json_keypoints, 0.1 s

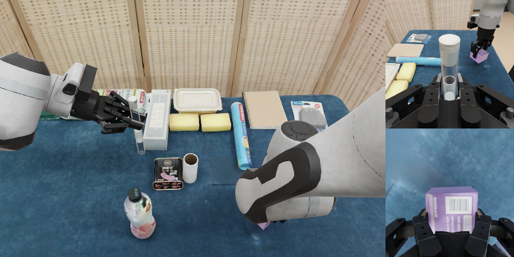R 367 -184 75, 0 0 -100, -73 -68 0, 59. L 480 169 276, 13 -86 -49, -99 -15 0, 20. Camera -9 -3 799, 67 4 -74, 8 -100 2
{"right": {"points": [366.1, -184.2, 195.1, 395.5, -157.5, 75.2, 337.7, -211.3, 75.1]}, "left": {"points": [464.4, 272.8, 334.0, 459.6, 166.0, 275.7, 499.5, 171.9, 275.6]}}

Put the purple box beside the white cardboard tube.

{"right": {"points": [399.5, -150.7, 201.6, 432.6, -128.6, 81.7, 367.5, -173.2, 81.5]}, "left": {"points": [464.3, 272.7, 333.8, 469.5, 167.4, 275.5, 489.4, 170.4, 275.5]}}
